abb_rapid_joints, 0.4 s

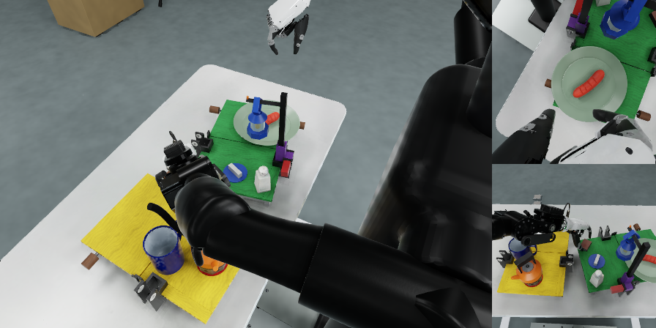R joints 107 -69 -12 80 -93 36 36, 405 -290 249, -14 21 -97, 83 56 0, 39, tips -17 115 200, -17 170 214, -29 117 165, -49 121 160, -70 124 156. L joints -88 6 29 -53 49 -6 -1, 488 -7 29, -21 -45 -87, 90 -43 0, 64, tips 18 89 206, 19 181 207, 30 114 157, 51 119 153, 72 124 149. Camera 112 398 697, 33 -55 -77, -86 -51 0
T_ROB_R: MoveAbsJ [107.0,-69.1,-12.4,80.5,-92.9,35.8,36.4], vmax, fine, tool0;
T_ROB_R: g_MoveTo 38.6;
T_ROB_R: Set_thumb [-16.8,115.0,200.2];
T_ROB_R: Set_index [-17.1,170.0,214.3];
T_ROB_R: Set_middle [-28.6,117.0,164.6];
T_ROB_R: Set_ring [-49.4,121.1,159.9];
T_ROB_R: Set_little [-69.8,124.2,155.5];
T_ROB_L: MoveAbsJ [-88.5,6.0,29.0,-53.4,48.8,-5.8,-1.1], vmax, fine, tool0;
T_ROB_L: g_MoveTo 64.0;
T_ROB_L: Set_thumb [18.1,89.3,205.7];
T_ROB_L: Set_index [19.0,180.8,206.9];
T_ROB_L: Set_middle [30.1,114.2,157.4];
T_ROB_L: Set_ring [51.0,119.1,153.1];
T_ROB_L: Set_little [71.7,124.4,148.6];

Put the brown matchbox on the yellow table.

T_ROB_R: g_MoveTo 44.0;
T_ROB_R: Set_thumb [-16.8,115.6,200.0];
T_ROB_R: Set_index [-17.1,169.2,214.4];
T_ROB_L: MoveAbsJ [-87.3,5.3,29.4,-52.2,49.3,-5.2,-1.7], vmax, fine, tool0;
T_ROB_L: g_MoveTo 27.5;
T_ROB_L: Set_thumb [18.8,96.4,206.3];
T_ROB_L: Set_index [20.3,173.1,208.7];
